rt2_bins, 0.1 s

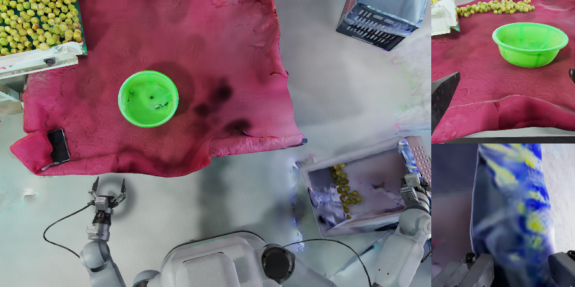R 147 -895 543, 48 -62 -62, 0 -71 71, 14. L 418 317 534, 92 -29 -27, -30 -95 -1, 101. Camera 254 -54 1843, 15 -5 -99, -23 -97 2

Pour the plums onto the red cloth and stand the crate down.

0 129 128 128 128 128 128 255 128 128 128 128 128 128 0
